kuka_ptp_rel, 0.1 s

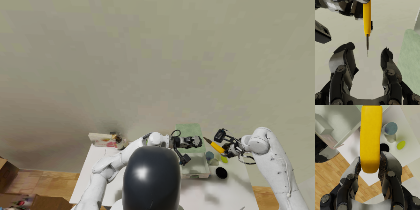R joints -88 19 116 -97 33 -37 88, 376 -379 373, 23 33 -92, 82 -58 0, 32. L joints 20 -84 -33 -88 132 -27 23, 412 -241 390, 9 -99 -13, 10 14 -99, 42. Camera -76 -33 1198, 69 4 -72, 6 -100 1

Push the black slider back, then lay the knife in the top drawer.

R: PTP_REL {A1 2.02, A2 1.89, A3 -3.33, A4 -0.03, A5 0.48, A6 -0.89, A7 -1.76}
R: GRIP(0.0)
L: PTP_REL {A1 -0.26, A2 -0.60, A3 0.14, A4 0.62, A5 0.04, A6 0.05, A7 -0.14}
